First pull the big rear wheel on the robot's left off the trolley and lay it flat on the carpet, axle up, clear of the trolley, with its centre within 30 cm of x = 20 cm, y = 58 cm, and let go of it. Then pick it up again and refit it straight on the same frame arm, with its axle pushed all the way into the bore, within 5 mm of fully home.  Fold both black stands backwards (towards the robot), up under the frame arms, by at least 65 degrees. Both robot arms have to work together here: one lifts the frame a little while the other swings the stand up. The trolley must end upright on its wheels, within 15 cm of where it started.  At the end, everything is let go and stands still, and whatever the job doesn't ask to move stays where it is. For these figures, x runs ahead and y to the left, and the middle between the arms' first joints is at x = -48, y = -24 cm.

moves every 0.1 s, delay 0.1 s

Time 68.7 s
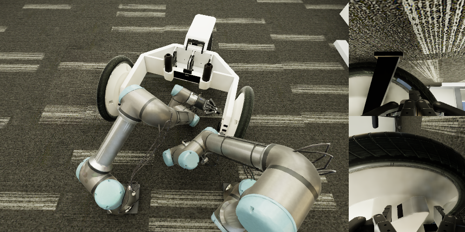C560 R565721350588520544482598491069 L575746401589532468533501594001

R506498505 L503502499
R504499504 L506503498
R503499502 L509504497
R502499502 L510503497
R501499501501500500495 L510504496
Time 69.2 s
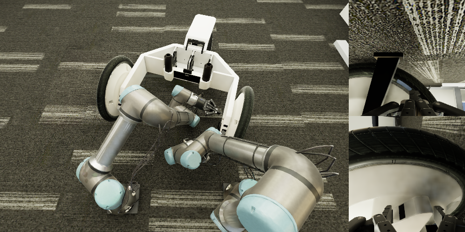C560 R567721351588520544482598491069 L576747401589532468533501594001

R501499501501500500495 L509504496
R500499500500500500495 L509504496
L508504496
L507503496
R497502500 L506503496
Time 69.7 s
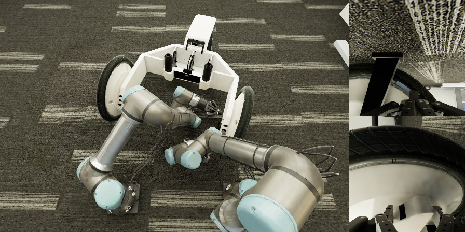C560 R567721351588520544482598491064 L579748400589532468533501594001

R497502500 L505502497500501500500
R497502501 L505502497
R498501501 L504502497
R498501501 L504502497
L504502497
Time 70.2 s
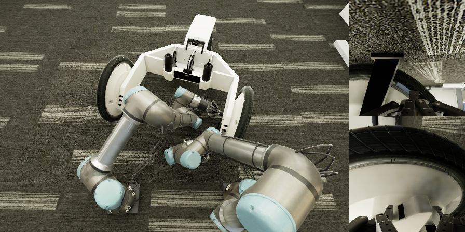C560 R567721351588520544482598491064 L581749399589532468534501594001

L504502498
L504502498
L503502498
R499500500 L503502498
L503501498500501500500
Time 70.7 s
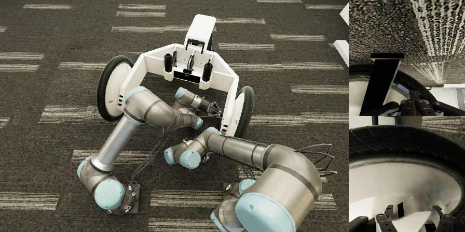C560 R566721351588520544482598491064 L582750398589532467534501594001

L503501498
L503501498
R501499499500500500495 L502501498
R501499499500500500495 L502501499
R501499499500500500492
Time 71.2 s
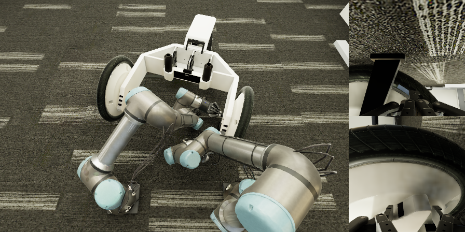C560 R566721351588520544482598491064 L582750397589532467535501594001

R501498499501500500492
R500497498500500500460
R499495497500500499460
R500495498500500499460
R500495499
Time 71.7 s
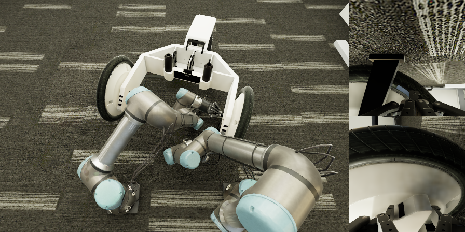C560 R566721351588520544482598491061 L583750397589532467535501594001

R500495499
R500496500
R500497500
R500498500
hold
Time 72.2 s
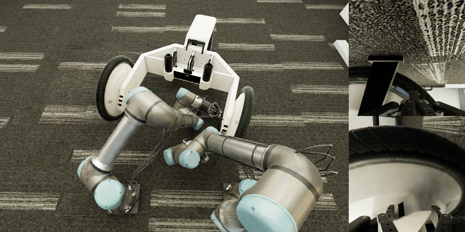C560 R566720351588519544483598491060 L583750397589532467535501594001

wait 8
R500492503
R499480507
R500500500
R500500500
R500509497
R501513496
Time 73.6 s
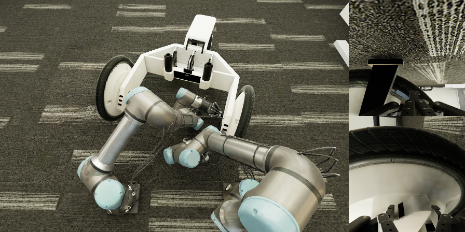C560 R566719351588520544483598491060 L583750397589532467535501594001

R501516495
R501517495
R501519494
R501517494
R501522493
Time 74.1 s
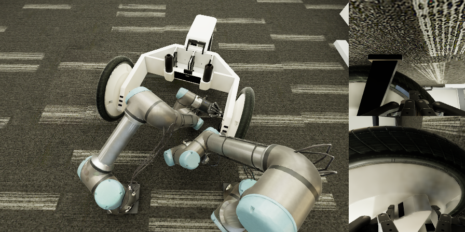C560 R566721350588519544483598491060 L583750397589532467535501594001

R500509498
R500500500
hold
R500500501
R499496504
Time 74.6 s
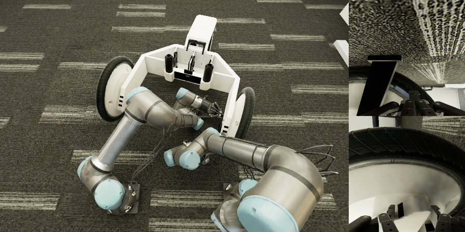C560 R566721349588519544483598491059 L583750397589532467535501594001

R499491505
R499486506
R499481506
R499479506
R499477506
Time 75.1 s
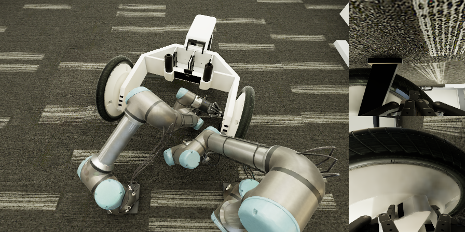C560 R566719350588520544483598491058 L583750397589532467535501594001

R500477506
R500477506
R500477506
R500477505
R500477505
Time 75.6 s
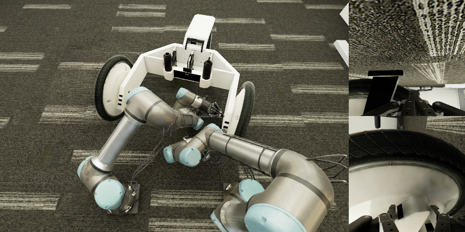C560 R566713351588520544483598491057 L583750397589532467535501594001

R500482504501499500516
R500487504501499500516
R500491503501499500517
R500493503501500500517
R500494502501500500516
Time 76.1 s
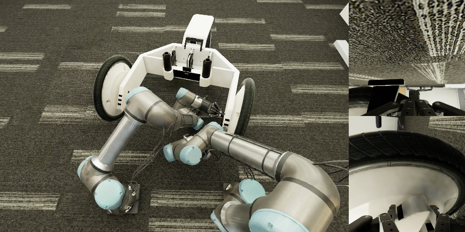C560 R566709352588519544483598491065 L583750397589532467535501594001

R500500500500500500500
R500500500
R500499501
R500498501
R500499501
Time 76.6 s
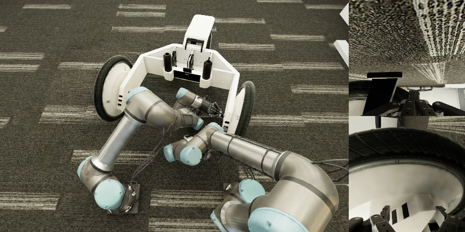C560 R567711351588520543483598491073 L583750397589532467535501594001

R500499502
R500500502
R500501502
R500502502
R500503502
R500503502
R500503502
R500502502
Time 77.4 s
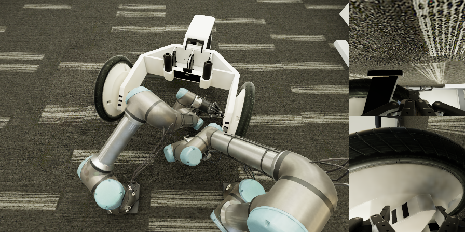C560 R567712351588520543483598490073 L583750397589532467535501594001

R500502502
R500501502
hold
R499500502
R499499502
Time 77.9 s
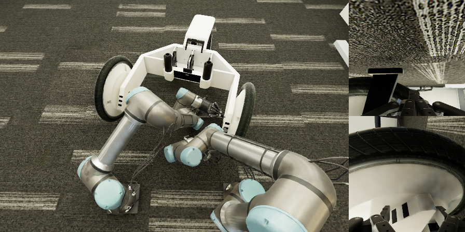C560 R567713351588520543483598490073 L583750397589532467535501594001

R499499502
R499499502
R499498502
R499498502
R499498502
R499498502
R499498502
R499498502
R499498502
R499498502
R499498502
R499498502
R499498502
R499498502
R499498502
R499498502
R499498502
R499498502
R499498502
R499501502
R499504502
R499507502
R498509502
R498509502
R498510502
R498510502
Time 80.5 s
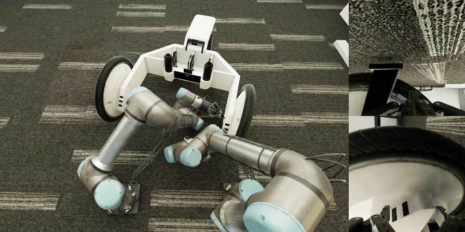C560 R567715351588520543483598490073 L583750397589532467535501594001

R500500500500500500500
R500500500
R500498501
R500496501
R499495502
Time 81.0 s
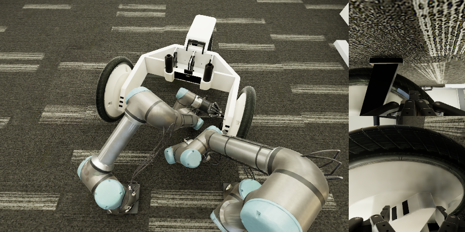C560 R567718350588520543483598490073 L583750397589532467535501594001

R499495502
R499496502
R499497502
R499499502
R499500502
R500500502
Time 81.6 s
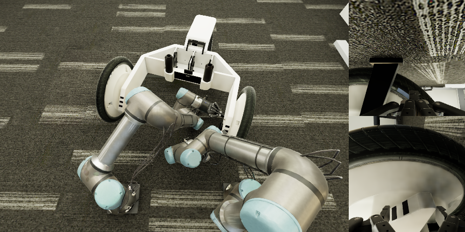C560 R567718350588520543483598490073 L583750397589532467535501594001

R500500502
R500500502
R500500502
R500500502
R500500502
R499499502
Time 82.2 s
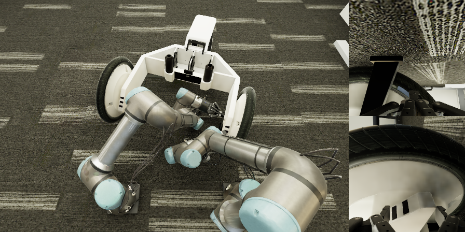C560 R568719350588520543483598490073 L583750397589532467535501594001

R499499502
R499499502
R499498502
R499498502
R499498502
R499498502
R499498502
R499498502
R499498502
R499498502
R499498502
R499498502
R499498502
R499498502
R499498502
R499498502
R499498502
R499498502
R499498502
R499498502
R498501502
R498504503
R496506503501499500500
R496508502502498500500
R494508499
R492507496
R491506494
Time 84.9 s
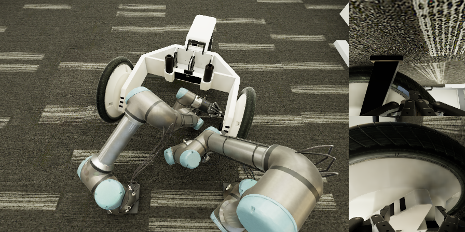C560 R566721351588520544483598491073 L583750397589532467535501594001

R491505493
R492503495
R493502495
R493501495
R494501495
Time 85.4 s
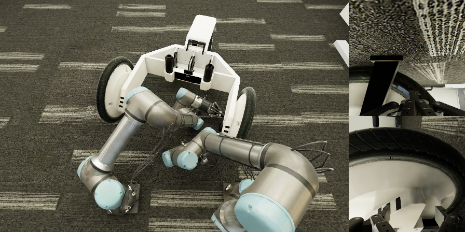C560 R564722349587519545483598491073 L583750397589532467535501594001

R494500495
R494500496
R494500496
R495500497
R495500497
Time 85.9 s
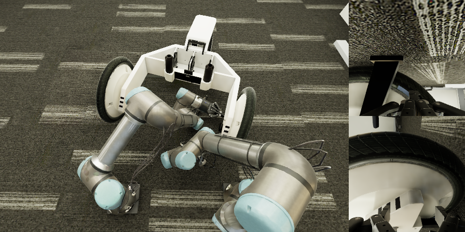C560 R562722347587519545483598491073 L583750397589532467535501594001

R496500497
R496500497
R496500497
R497501498
R497501498
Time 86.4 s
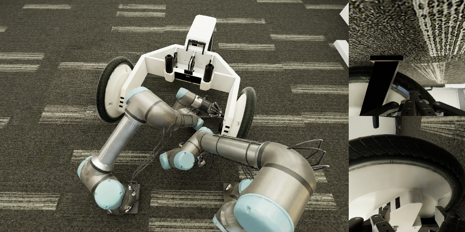C560 R561722346587519545483598491073 L583750397589532467535501594001

R497501498
R497500498
R496500497
R496500497
R496500497
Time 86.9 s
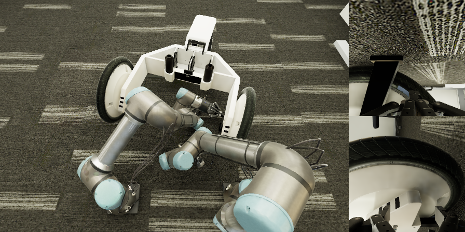C560 R560722346587519545483598491073 L583750397589532467535501594001

R497500498
hold
hold
hold
hold
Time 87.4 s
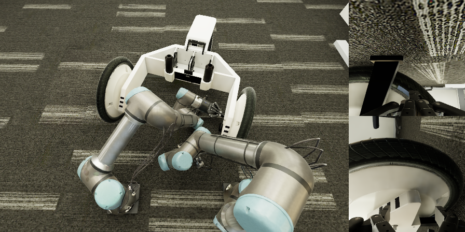C560 R560722345587519545483598491073 L583750397589532467535501594001

hold
R506501500
R512500499
R517500498
R516500498
R515500501 L497497501
R514499504 L495494503500498500500
R513499506 L492492504
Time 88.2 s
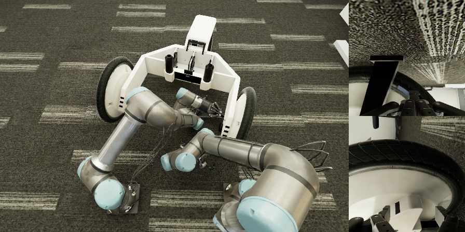C560 R563722345587519545483598491073 L583750397589532467535501594001

R512498507 L491491505500497500500
R510498506 L492492504
R509498506 L496495502
R508498505 L500498499
R507499505 L504501497
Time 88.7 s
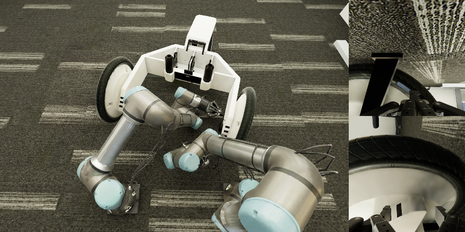C560 R566722347587519545483598491073 L581748398589532469533501595001

R507499505 L506502496
R507499504 L507503495500501500500
R506499504 L506504496
R505499503 L506505496
R504499502 L505504496
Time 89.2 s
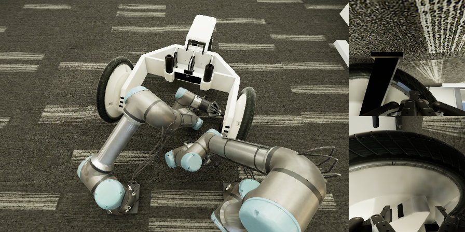C560 R568721348587519545483598491073 L582748398589532469532501595001

R504499502 L505504496
R503499501 L505504496
R503499501 L504503497
R502500501 L504503497
R502500501 L504503497500501500500
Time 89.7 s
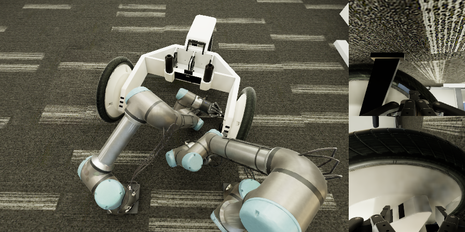C560 R569721349587519545483598491073 L583749397589532468533501594001

R502500501 L504503497
R502500501 L504503497
R502500501 L504503497
R502500500 L503503498
R502499500500500501494 L502503498
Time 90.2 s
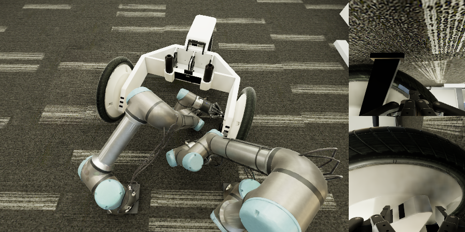C560 R569721350587519545483598491073 L584750396589532468533501594001

R502499501500500501494 L501502499
R501499501500500501491 L501502499
hold
R500499500500499500493
R499499500500499500495
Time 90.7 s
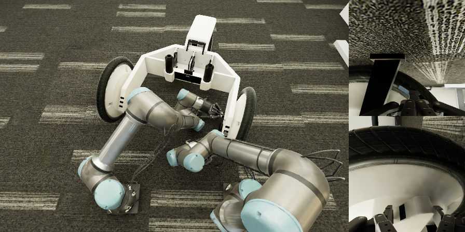C560 R570721350587520545482598491066 L585750396589532468534501594001

R499499500500500500494
R497500500500500500495
R498500500500500500492
R498499500500500500493
R498499500500500500460
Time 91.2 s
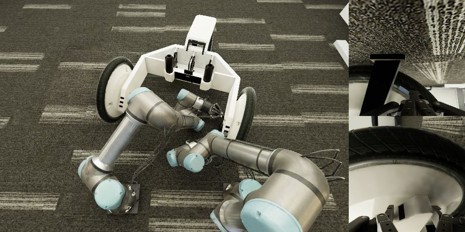C560 R570721350587520545482598491062 L585750396589532468534501594001

R498499500500500500460
R498499500500500500460
R498499501
R498499501
R498499501
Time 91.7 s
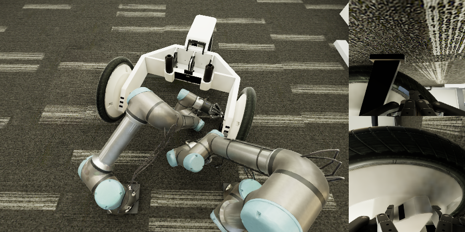C560 R569721349587520545482598491062 L585750396589532468534501594001

R498499501
R498499501
R498499501
R498499501
R498499501
R498499501
R498499501
R498499501
R498499501
R497491502
R495478505
R495470506
R495472506
R496479505
R497487504
R498492503
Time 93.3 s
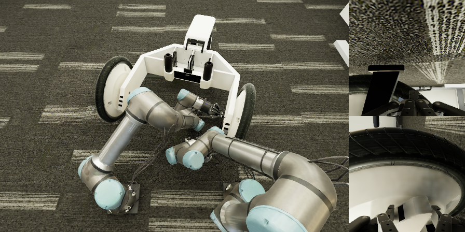C560 R568715350587520544482598491061 L585750396589532468534501594001

R498495502
R498496502
R498497502
R499497502
R499497502
R499497502
R499497502
R498497502
R498497502
R498498502
R498498502
R498498502
R498498502 L499501497500502500500
R498498502 L497503493500504500500
R498498502 L497504490500505500500
R498498502 L496505489500506500500
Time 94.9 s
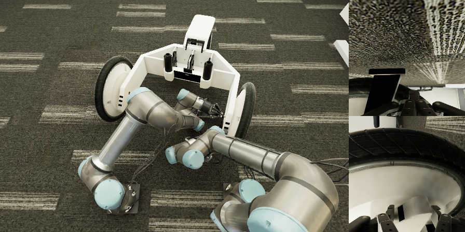C560 R568714351587520544482598491060 L585751395589532467535501594001

R498498502 L496505489500506500500
R498498502 L496505488500506500500
R498498502 L496505487500506500500
R498498502 L495506486500506500500
R498497502 L494506483500507500500
